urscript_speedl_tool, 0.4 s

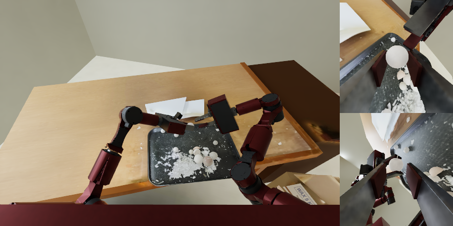R 130 582 435, -85 52 1, 48 80 -37, 33. L 85 604 430, 86 49 16, 43 -52 -74, 32. Base. Head 0 50. Camera 718, 0 76 65, 100 0 0

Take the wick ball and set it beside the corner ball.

speedl(in_tool([0.001, -0.001, 0.008, 0.00, 0.01, 0.00]), a=5) # right
rq_move(128) # right
speedl(in_tool([0.002, 0.000, -0.001, 0.00, 0.00, 0.00]), a=5) # left
rq_move(184) # left
set_base([0.000, 0.000, 0.000])
set_head([0.00, 0.00])
